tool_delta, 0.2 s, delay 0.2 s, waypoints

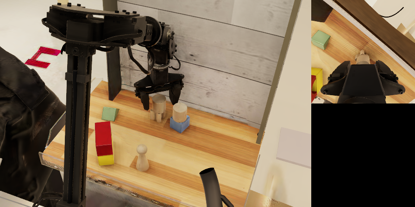R 8 544 584, 0 100 1, 96 0 28, 49. Camera 599, 0 69 73, 100 0 0

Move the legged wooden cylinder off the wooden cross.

R500500503500499500501
